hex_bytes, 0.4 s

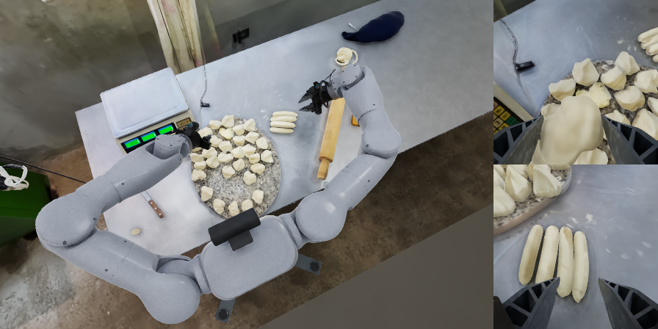R 230 946 537, -64 77 3, 3 0 100, 35. L -177 895 382, 29 75 59, 90 0 -44, 53. Camera 1044, -1 96 27, 100 1 0

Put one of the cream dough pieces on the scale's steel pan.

80080080080080080092195F2D184CA9080E5288CD
